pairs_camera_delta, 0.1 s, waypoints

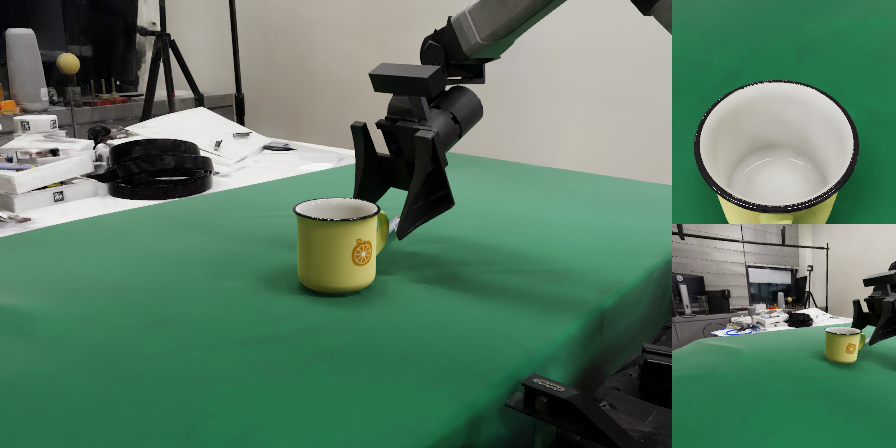R 52 -2 734, -66 61 -43, -67 -23 71, 74. Camera 260, 0 -96 -27

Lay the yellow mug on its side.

position x=+2 y=+5 z=-7 rotation rx=-1.6 ry=+0.5 rz=-1.2
